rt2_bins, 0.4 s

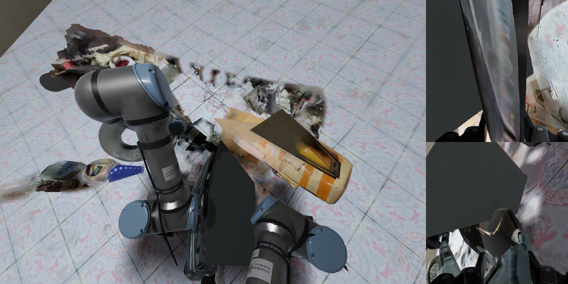R -203 36 156, 91 -11 -39, -41 -28 -87, 52. L 356 67 159, -42 -82 -40, 21 34 -92, 43. Camera 84 5 1017, 37 11 -92, 12 -99 -7

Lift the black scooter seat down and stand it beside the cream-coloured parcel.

0 116 131 125 128 128 123 222 117 119 123 128 128 123 255
